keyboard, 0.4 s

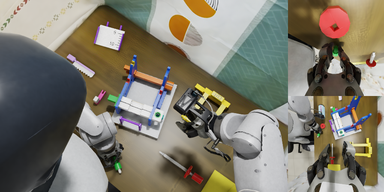R 117 832 221, -59 73 34, 62 14 78, 39. L -112 1086 138, 11 97 -23, 89 1 45, 13. Camera 1105, 0 94 33, 100 0 0

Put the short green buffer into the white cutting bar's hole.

R> a29 r1 w20 L> d2 r28 w2 k1 l1 x13
